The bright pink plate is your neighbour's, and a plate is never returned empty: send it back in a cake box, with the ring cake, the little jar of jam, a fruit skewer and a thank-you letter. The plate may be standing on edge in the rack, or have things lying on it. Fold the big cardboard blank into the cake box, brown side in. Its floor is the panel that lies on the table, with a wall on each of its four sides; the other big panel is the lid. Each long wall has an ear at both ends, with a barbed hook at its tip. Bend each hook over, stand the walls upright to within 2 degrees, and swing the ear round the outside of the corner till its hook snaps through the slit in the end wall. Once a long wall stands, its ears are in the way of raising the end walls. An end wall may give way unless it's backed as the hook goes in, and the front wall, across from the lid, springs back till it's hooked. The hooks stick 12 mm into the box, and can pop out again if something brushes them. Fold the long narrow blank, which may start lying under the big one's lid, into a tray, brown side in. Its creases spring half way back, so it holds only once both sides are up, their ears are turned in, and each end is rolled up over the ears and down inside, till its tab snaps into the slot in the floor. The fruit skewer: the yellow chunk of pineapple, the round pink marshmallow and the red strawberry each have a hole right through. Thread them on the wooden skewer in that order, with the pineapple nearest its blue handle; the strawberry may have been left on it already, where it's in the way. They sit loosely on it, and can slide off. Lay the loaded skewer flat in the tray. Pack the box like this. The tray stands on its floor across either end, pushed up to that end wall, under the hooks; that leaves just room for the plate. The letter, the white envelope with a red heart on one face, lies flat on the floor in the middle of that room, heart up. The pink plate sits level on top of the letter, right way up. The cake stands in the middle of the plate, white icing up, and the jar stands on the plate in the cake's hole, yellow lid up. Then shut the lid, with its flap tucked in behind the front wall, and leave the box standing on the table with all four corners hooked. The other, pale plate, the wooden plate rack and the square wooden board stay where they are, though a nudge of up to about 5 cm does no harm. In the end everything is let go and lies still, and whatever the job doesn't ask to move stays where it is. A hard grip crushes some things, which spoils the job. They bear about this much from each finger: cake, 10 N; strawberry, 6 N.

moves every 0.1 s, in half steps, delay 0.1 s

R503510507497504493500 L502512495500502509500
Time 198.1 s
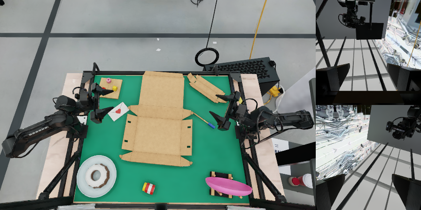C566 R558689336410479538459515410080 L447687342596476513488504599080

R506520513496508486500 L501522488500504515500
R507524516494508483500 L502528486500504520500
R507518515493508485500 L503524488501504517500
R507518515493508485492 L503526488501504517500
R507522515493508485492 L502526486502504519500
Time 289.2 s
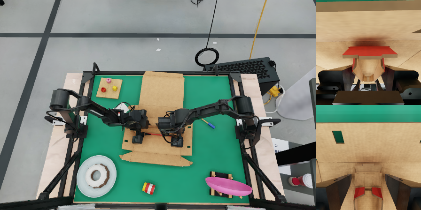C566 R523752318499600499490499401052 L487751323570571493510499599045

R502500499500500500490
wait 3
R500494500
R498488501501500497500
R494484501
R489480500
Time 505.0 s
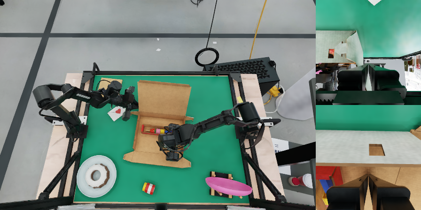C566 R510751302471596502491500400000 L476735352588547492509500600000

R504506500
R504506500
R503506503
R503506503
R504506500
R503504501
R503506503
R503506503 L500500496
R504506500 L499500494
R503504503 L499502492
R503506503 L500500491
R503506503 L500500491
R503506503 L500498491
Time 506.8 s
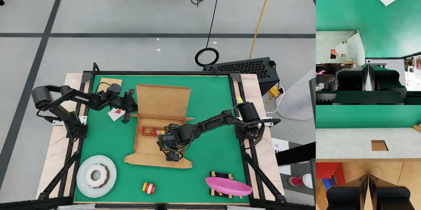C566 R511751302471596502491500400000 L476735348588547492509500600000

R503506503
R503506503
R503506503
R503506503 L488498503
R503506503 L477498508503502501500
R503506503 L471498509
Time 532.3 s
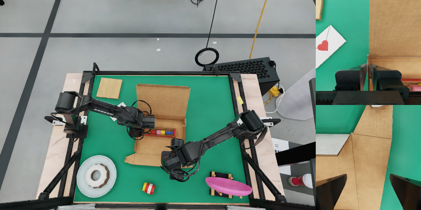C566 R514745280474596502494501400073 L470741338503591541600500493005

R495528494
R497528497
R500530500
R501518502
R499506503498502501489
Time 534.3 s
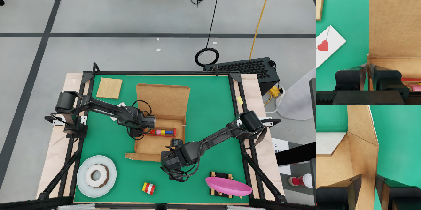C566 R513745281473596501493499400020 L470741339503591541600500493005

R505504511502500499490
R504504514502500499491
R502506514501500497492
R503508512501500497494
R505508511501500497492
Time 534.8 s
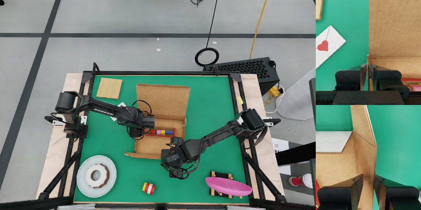C566 R513744283472596501494499400015 L470741339503591541600500493005

R503508512501500497492
R504508514501500497493
R505508511501500497495
R505506511
R505508511502502499490
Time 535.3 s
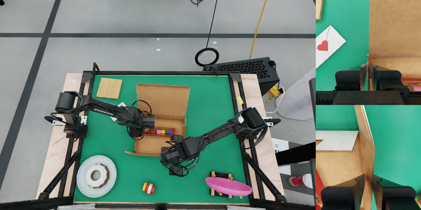C566 R513743286472596502493500400009 L470741339503591541600500493005

R504508509501500497491
R506508508501500497495
R503508507
R505508506
R505508506493500499500
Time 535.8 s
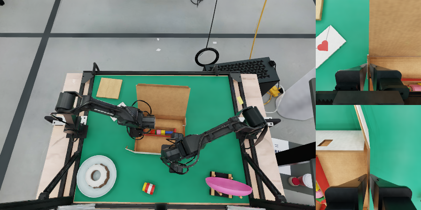C566 R513743288472596503493501400003 L470741339503591541600500493005

R506508504488500499498
R505508502490500498498
R503506501
R504506500
R504506498
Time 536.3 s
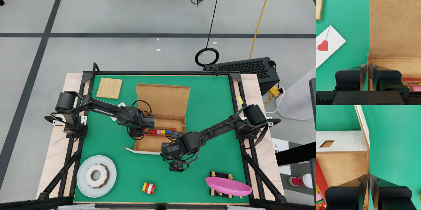C566 R513743289471596497493495400003 L470741339503591541600500493005

R504506498
R504506498
R503506501
R503506501
R504506500
R504506498
R504508500
R504506498
R504506498
R504506498 L500500500500500500520
R503506501 L501500502500500500520
R503506501 L500500500500500500516
R504506500 L503496501
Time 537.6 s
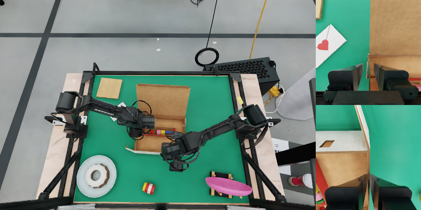C566 R513743289471596497493495400003 L470742338502592540600501493024

R504506500
R504506498
R504508500
R504506498 L499460494
R504506500 L497420484
R504506500 L498438475497496499510
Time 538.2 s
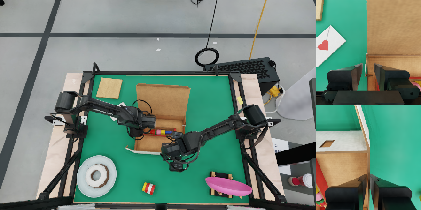C566 R513743289471596497493495400003 L470734337503591541600500493024

R504508500 L496480471493490499510
R504508500 L499502468490486498506
R504506500 L497500469490486498500
R504506500 L496500471490488498500
R504508500 L498500470490488498511
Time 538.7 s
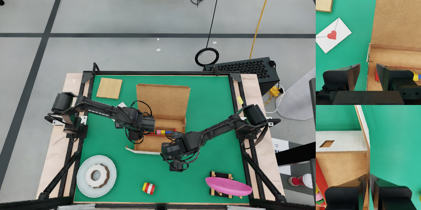C566 R513743289471596497493495400003 L469731330501594535600498503034

R504508500 L499500468490486498511
R504506500 L497500469490486498507
R504506500 L497500469490486498500
R504508500 L498500470490488498500
R504508500 L500500470490488498510
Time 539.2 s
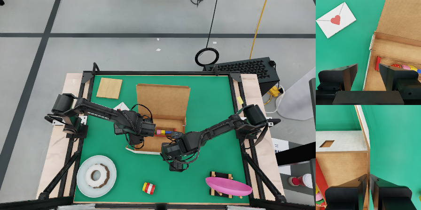C566 R513743289471596497493495400003 L468731322499596527599497515045

R504506500 L498500470490486498510
R504506500 L497498469490486498506
R504508500 L497500469490486498500
R504508500 L500500470491488500500
R504506500 L498500470491486500511
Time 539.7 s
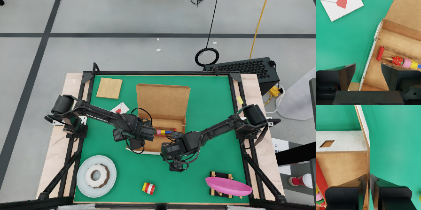C566 R513743289471596497493495400003 L468731315498598520596497526054

R504506500 L498500470492486497511
R504506500 L497500469492486497507
R504508500 L497500469490486498500
R504508500 L498498470490488498500
R504506500 L498500470490488498510
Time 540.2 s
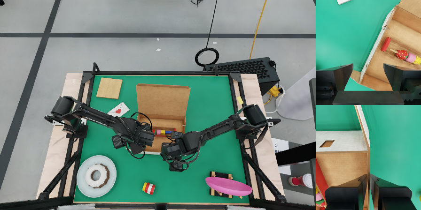C566 R513743289471596497493495400003 L467731307498599512593498538065

R504506500 L500498470490486498510
R504508500 L500500470490486498506
R504508500 L499500468490486498500
R504506500 L500500470492488497500
R504506500 L499506472492488497500
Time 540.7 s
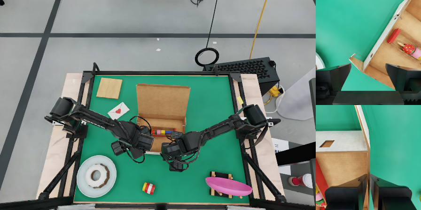C566 R513743289471596497493495400003 L466731300499600505588499548074

R504508500 L497512473493490499500
R504508500 L497514473493490499500
R504506500 L499508483496494500500
R504506500 L499514494
R504508500 L499518498
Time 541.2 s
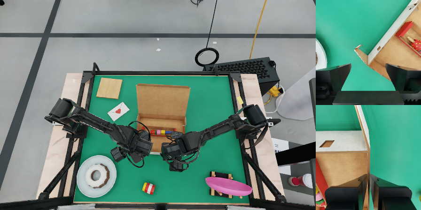C566 R513743289471596497493495400003 L466734295500600500584500554074

R504508500 L499522498
R504506500 L502520499
R504506500 L502518499
R504508500 L499514498
R504508500 L499514498
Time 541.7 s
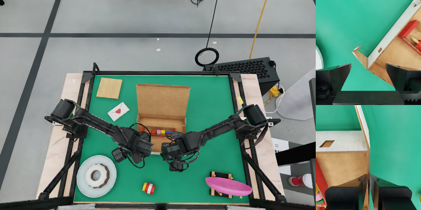C566 R513743289471596497493495400003 L466739295500600500584500554074

R504506500 L500514500
R504506500 L498514501
R504508500 L500508500
R504508500 L500504504500510500496
R504506500 L501502506500522500500
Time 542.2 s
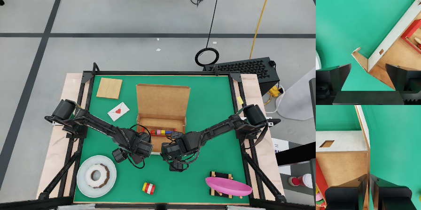C566 R513743289471596497493495400003 L466741295500600500585500553073

R504506500 L498502505500518500500
R504508500 L500500504500518500493
R504508500 L499500507500524500493
R504506500 L501498506500522500500
R504506500 L500500504500520500490
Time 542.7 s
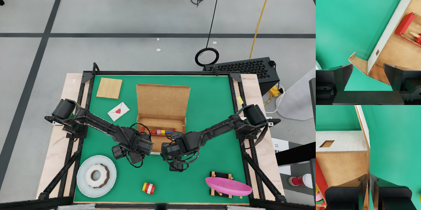C566 R513743289471596497493495400003 L466741296499600501594500534065

R504508500 L502500504499520498490
R504508500 L501500506500528500486
R504506500 L501498506500532500491
R504506500 L502500505500528500487
R504508500 L502500504500522500491
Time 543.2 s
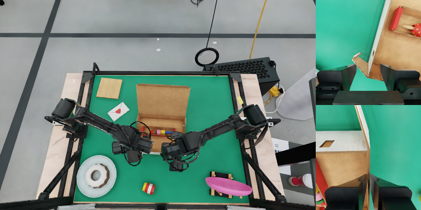C566 R513743289471596497493495400003 L466741298499600500599501513045

R504508500 L502500504500526500486
R504508500 L503500503500530500491
R504506500 L503500503502522499487
R504506500 L501500502500508500491
R504506500 L500500500500504500488
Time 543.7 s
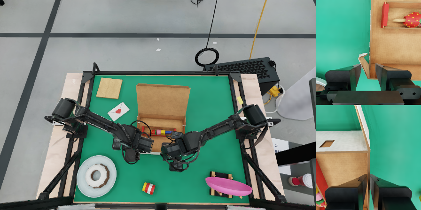C566 R513743289471596497493495400003 L467741298499600501600501495024

R504508500 L500500500499506498493
R504508500 L500500500499504498490
R504506500 L500500500500502500493
R504506500 L502500499500500500493
R504508500
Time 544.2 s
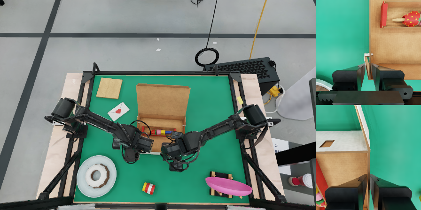C566 R513743289471596497493495400003 L467741298499600500600501493010

R504506500 L502500499500500500491
R504506500 L500504500500500500492
R504506498 L500504500
R502506499 L498504501
R503506501
